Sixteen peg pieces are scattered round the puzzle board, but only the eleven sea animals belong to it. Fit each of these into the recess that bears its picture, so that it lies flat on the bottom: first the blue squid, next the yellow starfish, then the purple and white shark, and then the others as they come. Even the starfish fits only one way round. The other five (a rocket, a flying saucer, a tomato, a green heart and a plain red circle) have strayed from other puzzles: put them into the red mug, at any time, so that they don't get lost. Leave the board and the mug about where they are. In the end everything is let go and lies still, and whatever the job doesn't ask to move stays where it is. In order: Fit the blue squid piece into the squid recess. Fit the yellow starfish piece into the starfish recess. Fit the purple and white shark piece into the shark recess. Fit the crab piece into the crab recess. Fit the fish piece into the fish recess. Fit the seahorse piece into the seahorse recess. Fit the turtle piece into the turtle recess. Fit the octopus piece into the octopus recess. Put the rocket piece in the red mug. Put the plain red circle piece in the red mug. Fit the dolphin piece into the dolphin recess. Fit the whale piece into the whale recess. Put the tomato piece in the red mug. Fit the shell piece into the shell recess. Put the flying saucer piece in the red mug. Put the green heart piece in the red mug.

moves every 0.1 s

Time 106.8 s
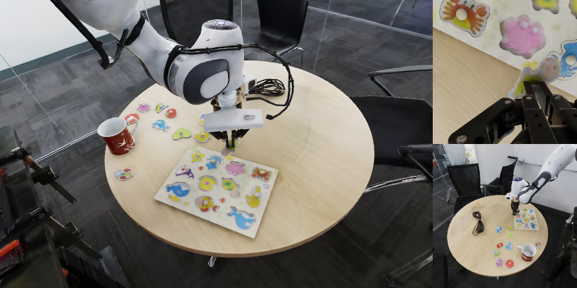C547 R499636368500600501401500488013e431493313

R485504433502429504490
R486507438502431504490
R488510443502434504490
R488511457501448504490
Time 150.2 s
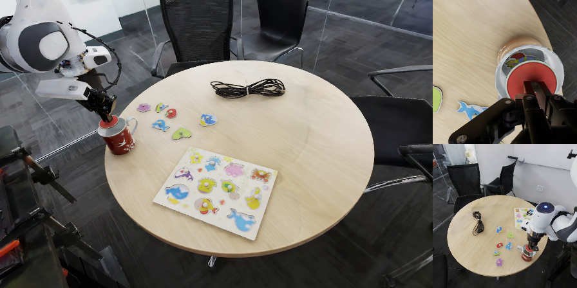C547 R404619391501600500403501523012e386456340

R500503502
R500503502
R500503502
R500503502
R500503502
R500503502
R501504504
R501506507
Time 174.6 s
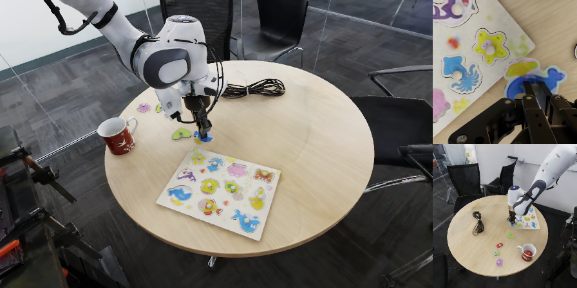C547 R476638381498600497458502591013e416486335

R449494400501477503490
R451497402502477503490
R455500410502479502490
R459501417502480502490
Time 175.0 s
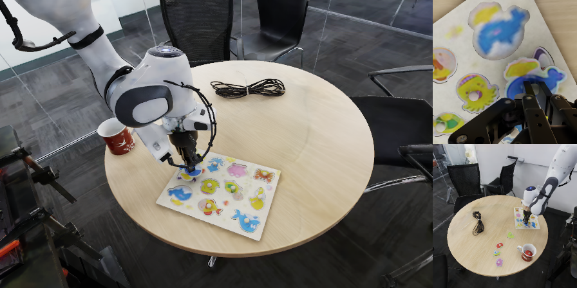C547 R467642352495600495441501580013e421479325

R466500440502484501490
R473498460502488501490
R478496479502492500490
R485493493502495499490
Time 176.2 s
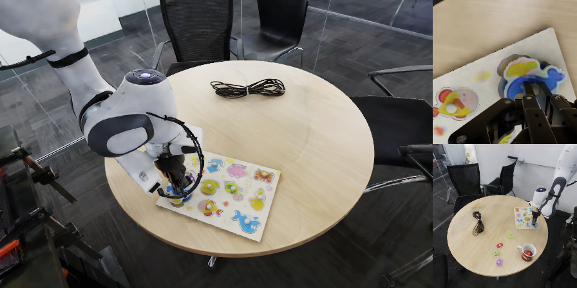C547 R460644338495600496431500572013e424477318

R497495498
R500498499
hold
R501502500
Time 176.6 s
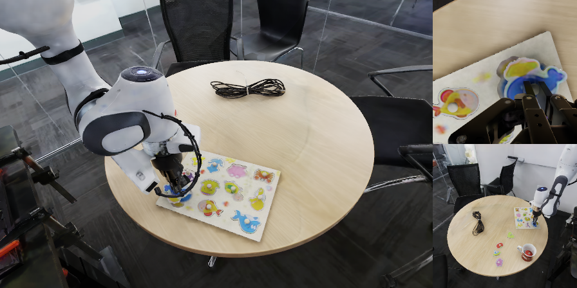C547 R459642338495600496431499572013e423475318

R501503500
R501503501
R501503501
R501503501
R501503501
R501503501
R501503501
R503503497498499501490
R505503494495498501490
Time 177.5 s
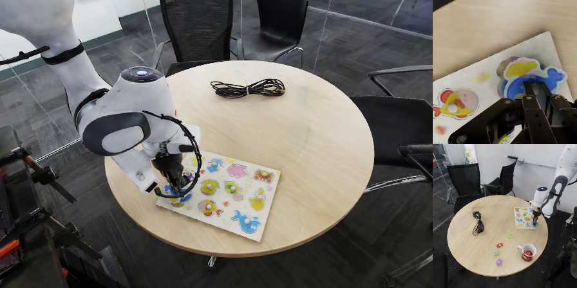C547 R459642338495600496431499573013e423476318

R505505494495499501490
R505507495496499501490
R504509497496499501490
R503511497497499501490
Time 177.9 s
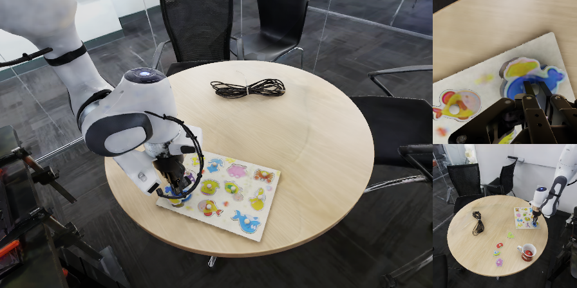C547 R460643337494600495431500572013e424477318

R503511497497499501490
R503511497497499500490
R504509498497499500490
R504508498
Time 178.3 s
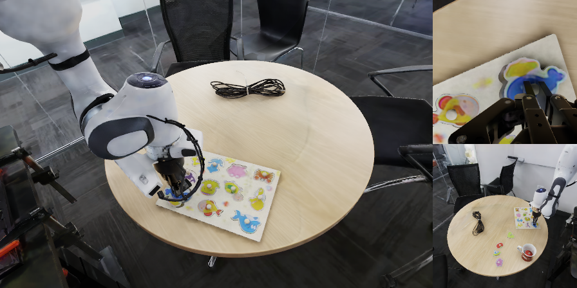C547 R459645337493600495431499572013e424478318

R506506498
R506504499
R507504499
R506503499
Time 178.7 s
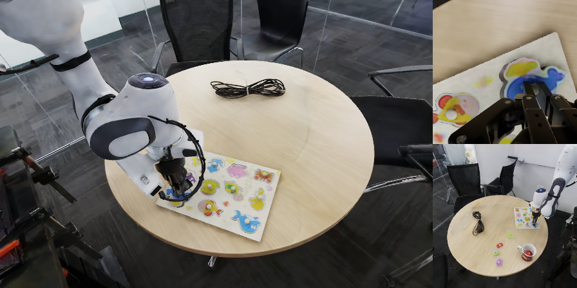C547 R460646337494600495431499572013e425479318

R506503498
R505503498497499500490
R504503498
R503503497
R503503497498499499490
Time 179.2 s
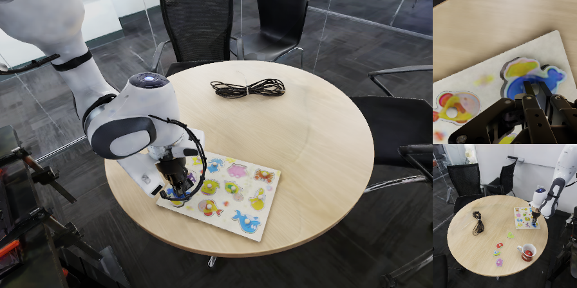C547 R460646338494600494430500572013e424479319

R502503497499499498490
R501503497500500497490
R499503497501500497490
R499504498501501497490
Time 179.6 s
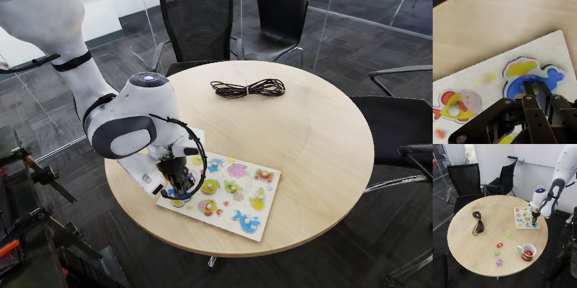C547 R461646337495600494430501571013e424479320

R498503498501501497490
R498503498
R498503498
R498503498
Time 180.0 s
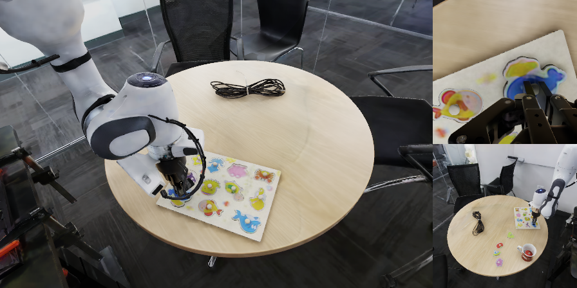C547 R461646337496600494429502571012e424479320

R498503498
R498503498
R498503498
R498503498
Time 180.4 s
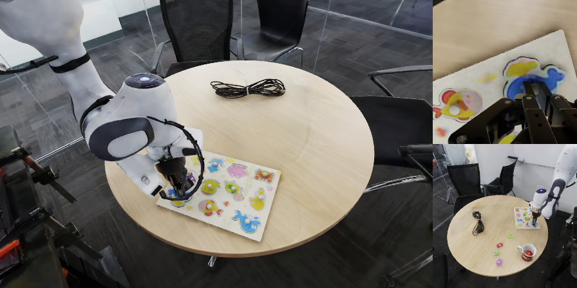C547 R461646337497600494429502571012e424479320

R498503498
R498503498
R498503498
R498503498
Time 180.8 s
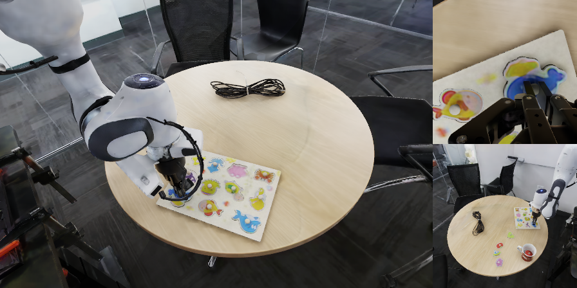C547 R461646337498600495430502571012e424479320

R498503498
R498503498502501500490
R497502498504502499490
R498502497506502500490
R498502497507502501490
R498502497506501502490
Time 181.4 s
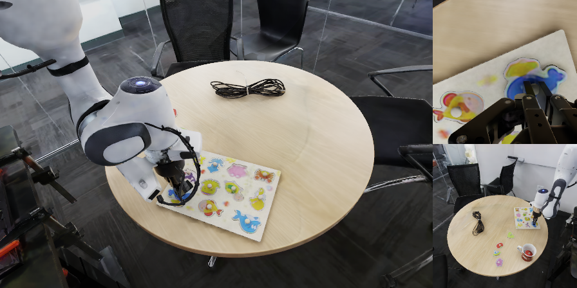C547 R461646337499600497431501573012e425479318

R498502498506500502490
R498499500504499502490
R498499500503498502490
R498500500
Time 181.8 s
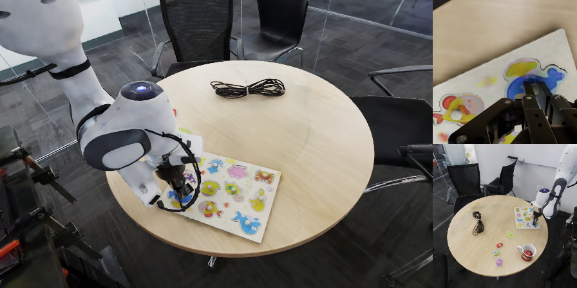C547 R461647336498600500432498574013e427480315

R498500500501498501490
R497500501499498500490
R497501501498498500490
R497501501497498499490
R497501502496499499490
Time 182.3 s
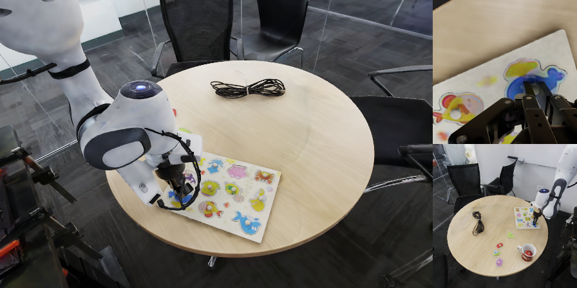C547 R461647336499600499431500573013e426480317

R497500502
R497500502
R497500502
R497500502
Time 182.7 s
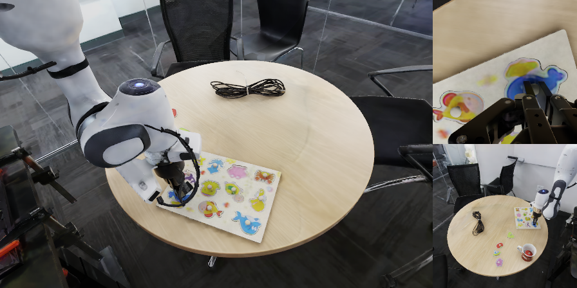C547 R461647336500600497431502572013e425480319

R497500502
R497500502
R497500502
R497500502
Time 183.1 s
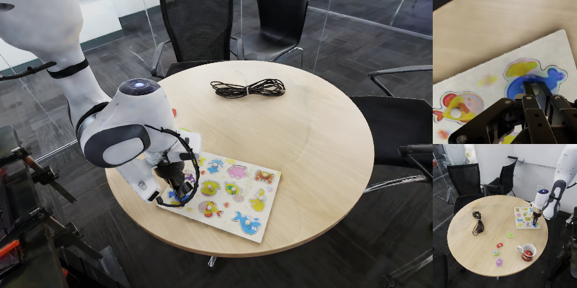C547 R461647336500600497431502573013e424480319

R497500502
R497500502
R497500501
R498500501
R498500501
R496500504
R495500507
R494500509
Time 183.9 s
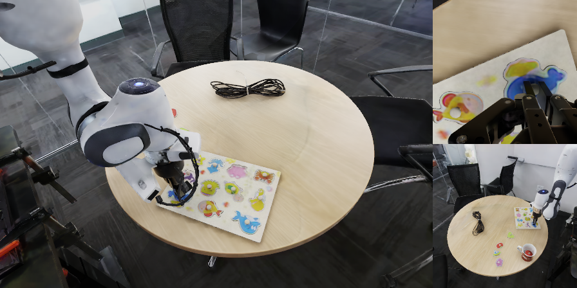C547 R461647337500600496431502573013e424480320

R494500509
R495500507
R496500505
R498500503
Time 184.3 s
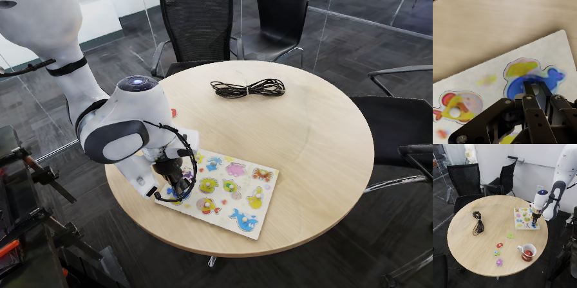C547 R460647339500600496431502573012e424480321

hold
R499500501
R499500500
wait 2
R500500499500500501518
R500500499500500501518
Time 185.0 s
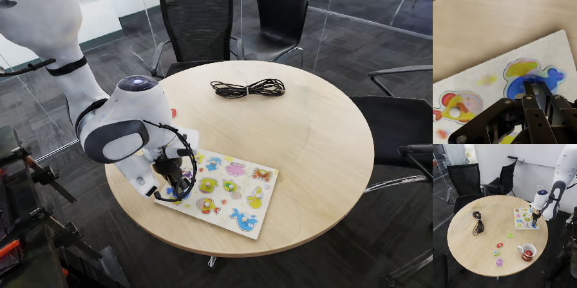C547 R460647339499600496431502573017e423480321

R500496499500500501517
R500492500501499500508
R501483500
R501475500
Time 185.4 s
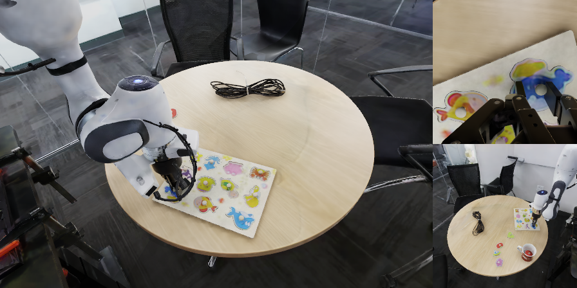C547 R459647339499600496431502573030e423480321

R501467499
R502460498
R503462498
R502466500
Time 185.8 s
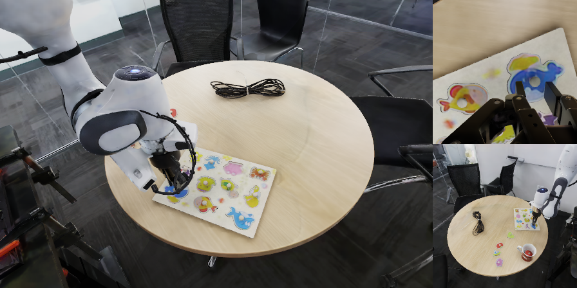C547 R459642340498600496431502573030e422476321

R499473515501498499500
R495479531501497499500
R491483555501496499500
R490486575501495499500
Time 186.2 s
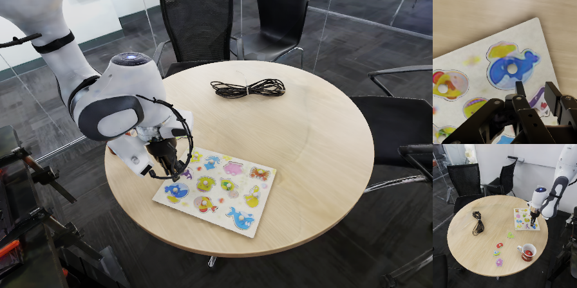C547 R455639350498600497429500570030e418473324

R491487589501494498500
R494489594501494498500
R496492594501494498500
R498496592501495498500
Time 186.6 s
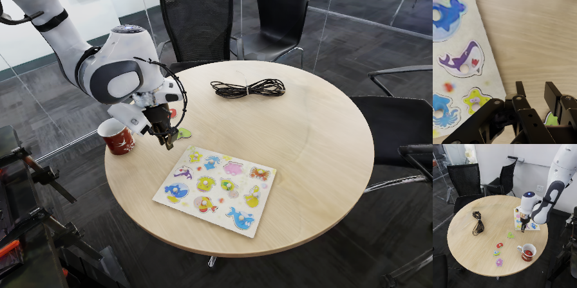C547 R448636378497600498424500565030e410474336

R500502591501495498500
R501506592501495497500
R502511594502494497500
R502514596502494497500
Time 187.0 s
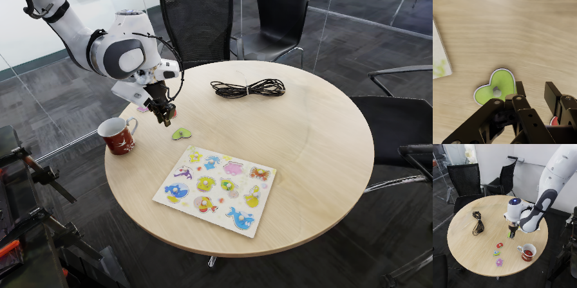C547 R443636401498600498421500561030e404480345

R504516589502495498500
R506516581502496498500
R511513559502497498500
R515509540502499497500
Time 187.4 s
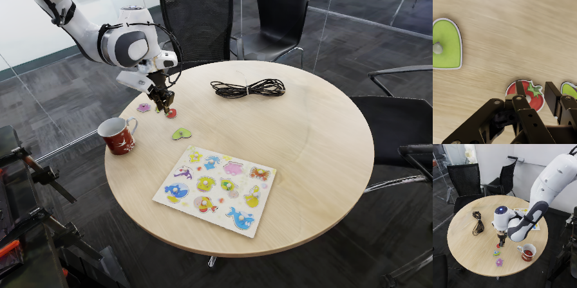C547 R438641426498600498417499556030e399493353

R518505523502500497500
R518500513
R517497508
R516495506
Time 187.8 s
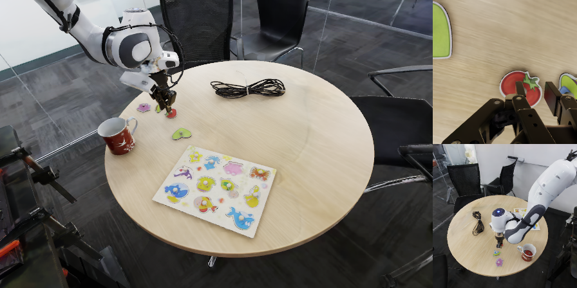C547 R439643429498600499417499556030e399498354

R515494505
R514494504
R513495502
R510497500
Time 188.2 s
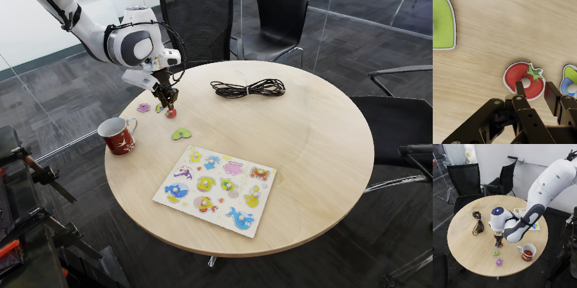C547 R441641431500600500417500556030e399498354

R506499499
R502500499
hold
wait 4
R500504500
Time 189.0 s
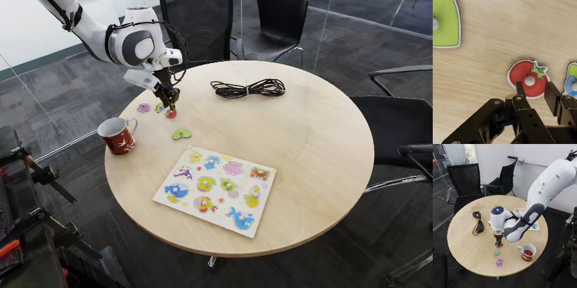C547 R442641430500600500417500556030e399498353

R500508500
R500512501
R500515501
R501514502
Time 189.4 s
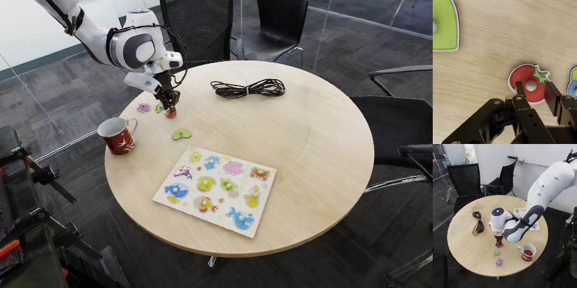C547 R442644430500600499417500556030e399500354

R501512503
R501508503
R502505504
R501502504
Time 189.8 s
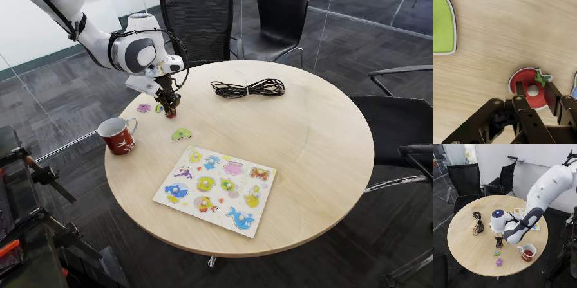C547 R442647430500600499417500556030e400503354

R501501503
R501500503
R501501502
R500501502
R500501502
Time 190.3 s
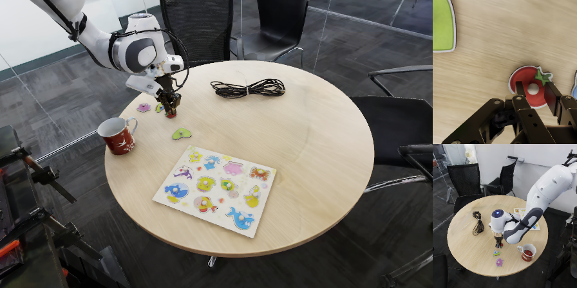C547 R442647430500600499417500556030e400503354

R500501501500500500470
R500500501500500500470
R500500501500500500474
R499500501500500500484
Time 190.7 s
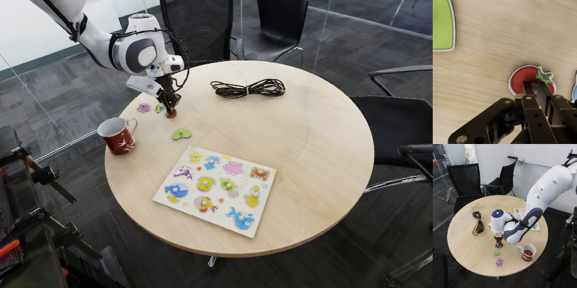C547 R442647430500600500417500556013e400503354

R499497500500500500487
R499495500500500500487
R500484500500500500487
R500472500
R499457498
R497445496
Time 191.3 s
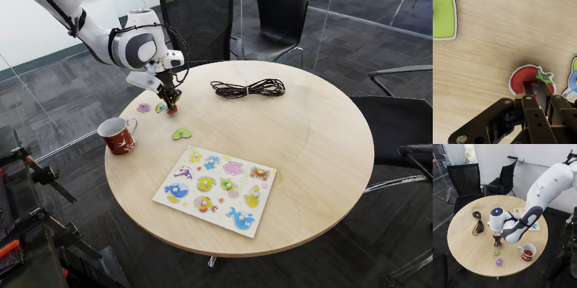C547 R444642433501600502417500556013e399500354

R485438482
R473435469497500502490
R453438447497500502490
R438441431497500502490
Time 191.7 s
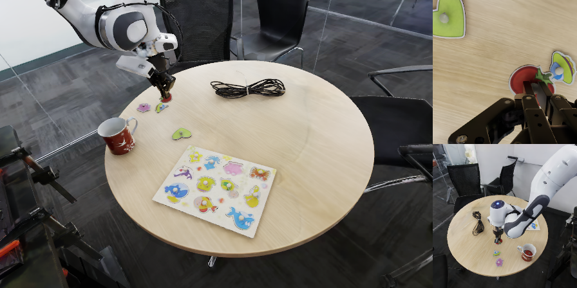C547 R441629432501600502417500555013e398488352

R426453418
R419463410
R418473406
R420479406
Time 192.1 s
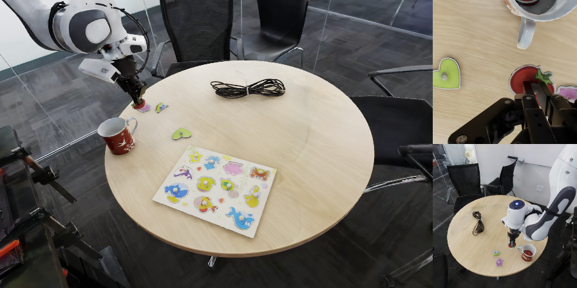C547 R419621411500600500416499555013e391467346

R434484418
R448487430
R468490450
R484493466
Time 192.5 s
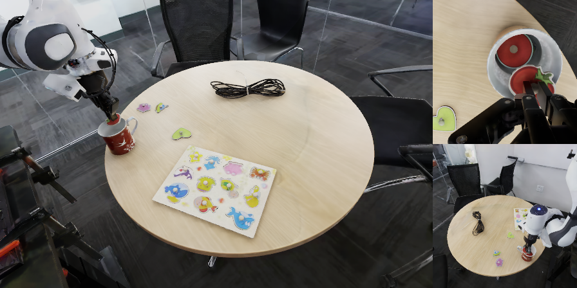C547 R405622396499600500416499555013e385459344

R494492479
R499491485
R500490488
R500490489
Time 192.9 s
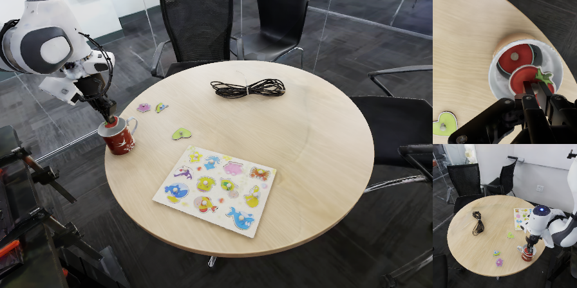C547 R403622393499600500416500555013e385459344

R499490489
R499490489
R499491490
R499492492
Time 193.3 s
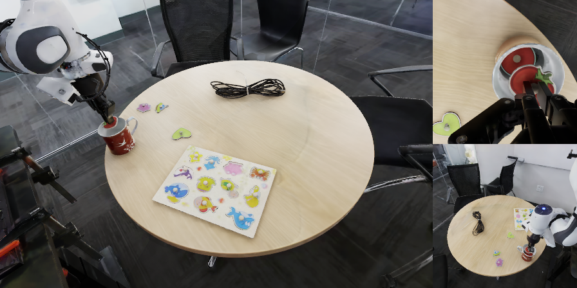C547 R403621392500600500417500555013e384458343

R499495496
R500498498
hold
R501502501
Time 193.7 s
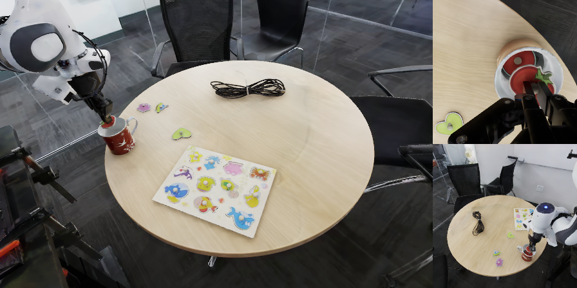C547 R403619390500600500417500556013e383456342

R501503502
R501503502
R501503502
R501503502
R501503502
R501503502
R501503502
R502504504
R503505506
R504509506
R503513505
R502518503
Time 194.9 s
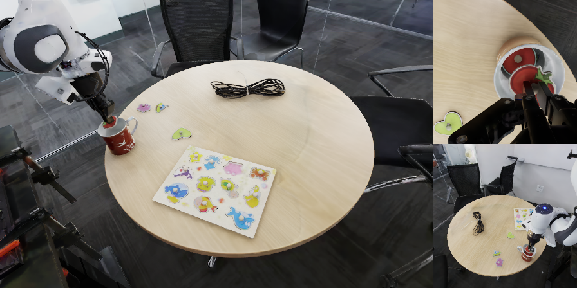C547 R404621391500600500417500556013e384457343

R502521502
R502524502
R502526503
R502526503
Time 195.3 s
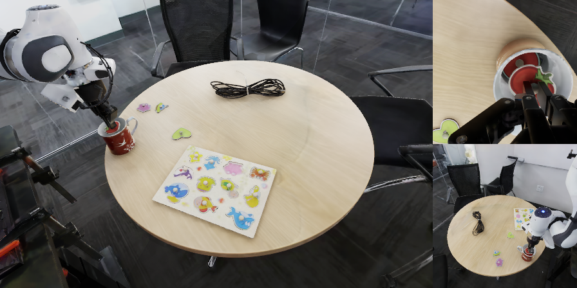C547 R404627391500600500417500556013e385462346

R502526504
R502523503
R501520503
R500515501
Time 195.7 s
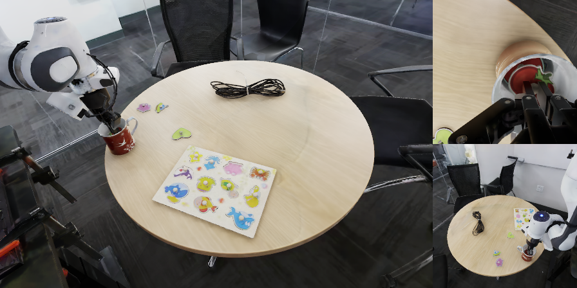C547 R404633391500600500417500556013e386467349

R499512498
R499507499
R500504500
R501502501
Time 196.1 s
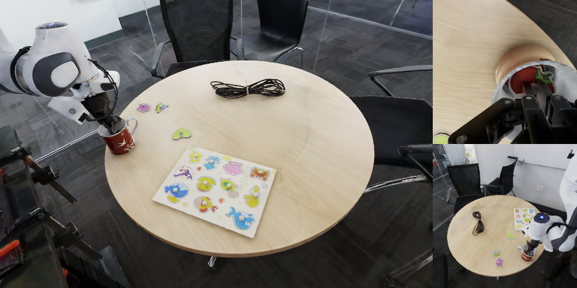C547 R403635390500600500417500555013e387469350

R501501501
hold
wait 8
R500500500500500499514
R500499500500500499508
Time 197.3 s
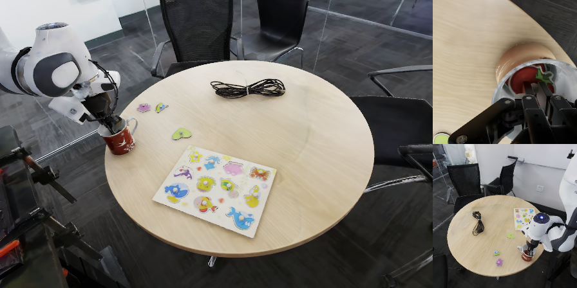C547 R404635390500600500417501556017e386469350

R499498500500500499508
R499496500
R500492499
R500488499
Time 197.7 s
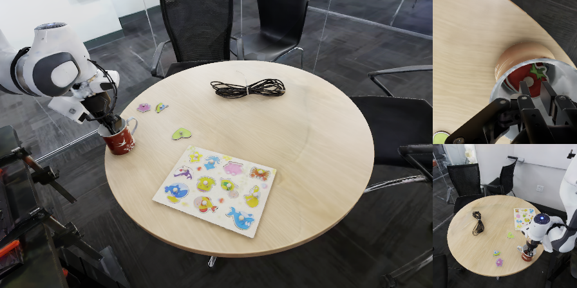C547 R403635391501600500417501555021e385469350

R500472499500501500509
R500456498500501500509
R499448498500499501507
R497446495498498501500
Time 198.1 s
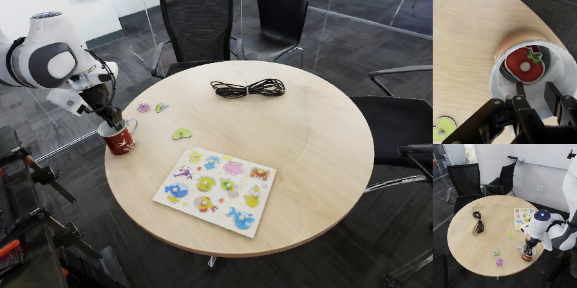C547 R405629393502600502417501556030e385465348

R498458508497488502500
R499471522497478502500
R503488547497463502500
R510502567497453502500
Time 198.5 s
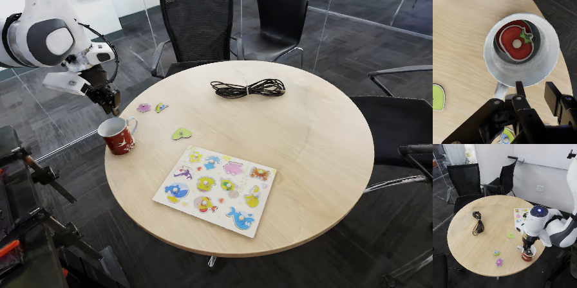C547 R404620400502600502409502541030e383459344

R516520583498446502500
R520537592498443502500
R520552592498444502500
R520561591498446503500
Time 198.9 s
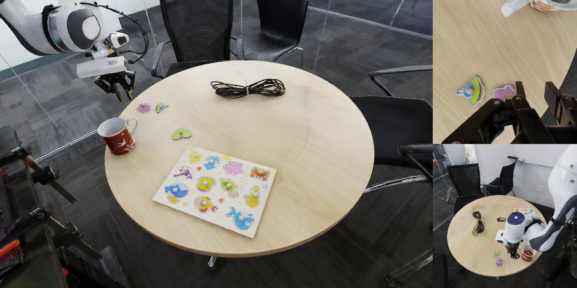C547 R408626427503600501402503480030e390474351

R516558573498458503500
R514552558499469503500
R512537537500482502500
R509523522500489502500
